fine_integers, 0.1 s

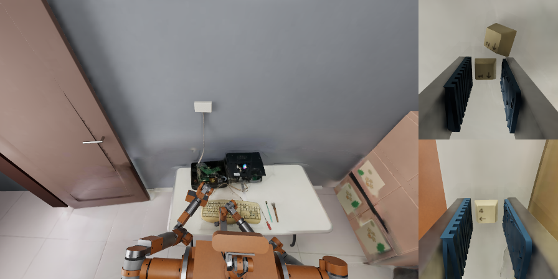R 343 11 22, 0 0 -100, 100 6 0, 22. L 489 229 22, -10 25 -96, -17 -96 -23, 22. Camera -105 76 1374, 70 3 -71, 5 -100 0
34266,1071,2167,-21526,-22813,-3,2159,48889,22930,2158,-28806,2337,1784,2169

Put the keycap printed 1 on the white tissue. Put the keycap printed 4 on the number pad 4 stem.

34279,1077,2124,-21516,-22825,0,1278,48829,22929,2116,-28811,2321,1689,1220
